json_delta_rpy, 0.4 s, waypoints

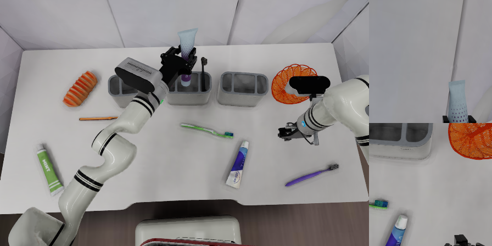R 342 -297 112, 1 1 -100, 0 -100 -1, 0. L 546 6 266, 84 -50 -20, -49 -87 12, 31. Camera 151 21 877, 30 -1 -95, -2 -100 1

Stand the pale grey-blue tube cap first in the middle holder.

{"right": {"position": {"x": 0.2, "y": 0.0, "z": 0.1}}, "left": {"position": {"x": 5.1, "y": -4.6, "z": 1.4}, "rotation": {"roll": -1.3, "pitch": -2.3, "yaw": 0.7}, "grip": 0.00}}
